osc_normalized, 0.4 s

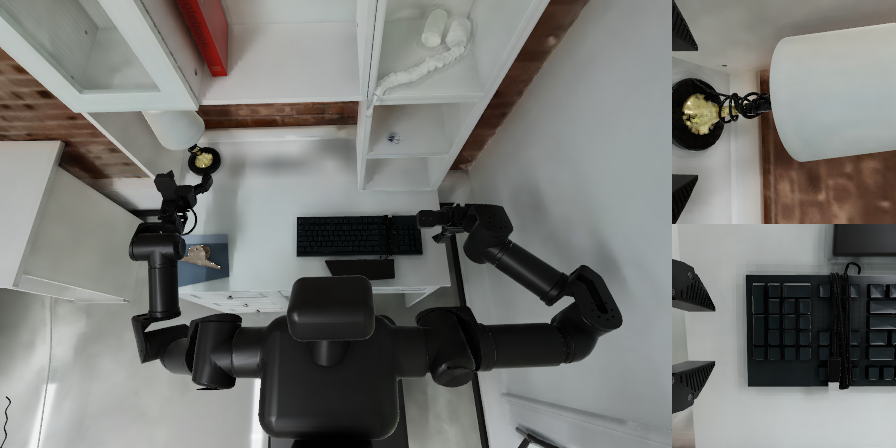R 377 -356 74, 15 7 -99, 99 -1 15, 48. L 596 478 134, 90 10 -42, 7 -99 -8, 104. Camera 1 -21 1154, 35 0 -94, -3 -100 -1

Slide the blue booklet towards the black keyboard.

[0.000, 0.000, 0.000, 0.000, 0.000, 0.000, 0.07, -0.305, 0.061, -0.048, 0.195, 0.271, -0.302, -0.93]
